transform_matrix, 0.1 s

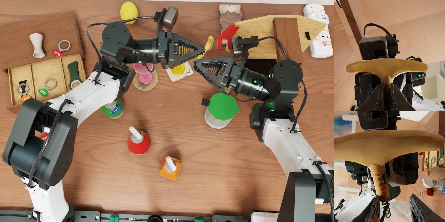R 365 -96 269, 34 94 1, 20 -6 -98, 29. L 398 -93 286, 1 -100 8, -24 8 97, 10. Camera 47 -26 869, 32 1 -95, 3 -100 0
right matrix: 0.920 0.198 0.338 0.365 -0.332 -0.065 0.941 -0.096 0.208 -0.978 0.006 0.269; gripper: 0.029
left matrix: 0.971 -0.237 0.012 0.398 0.031 0.078 -0.996 -0.093 0.235 0.968 0.083 0.286; gripper: 0.010

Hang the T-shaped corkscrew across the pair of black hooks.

right matrix: 0.907 0.228 0.353 0.373 -0.347 -0.068 0.935 -0.095 0.238 -0.971 0.017 0.280; gripper: 0.030
left matrix: 0.971 -0.237 0.010 0.398 0.030 0.078 -0.997 -0.093 0.235 0.968 0.083 0.286; gripper: 0.000
